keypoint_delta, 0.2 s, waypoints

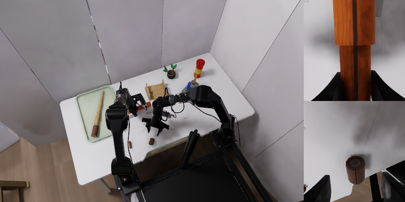R 6 1232 547, -13 92 -37, 95 1 -32, 51. L -119 1237 707, 21 97 10, 41 0 -91, 27. Camera 1292, 0 85 53, 100 1 0

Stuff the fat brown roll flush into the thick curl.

R494501489508502499500502505 L498500502496500511504500490
